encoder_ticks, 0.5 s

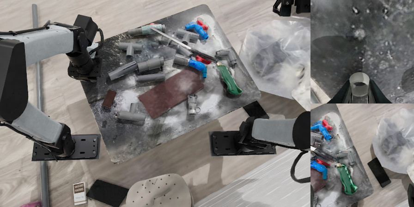R joints -14 77 99 -85 -5 -11, 271 -335 323, 47 -2 -88, -2 -100 1, 98. L joints -16 95 48 -45 0 -13, 240 218 17, -2 0 -100, -4 -100 0, 20. Camera -90 15 731, 31 -3 -95, -3 -100 2
1892,2922,3172,1086,1989,1922,98,1867,3124,2598,1538,2047,1898,20

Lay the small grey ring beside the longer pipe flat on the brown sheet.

1892,2922,3172,1086,1989,1922,98,1701,3049,2728,1337,2049,1748,7
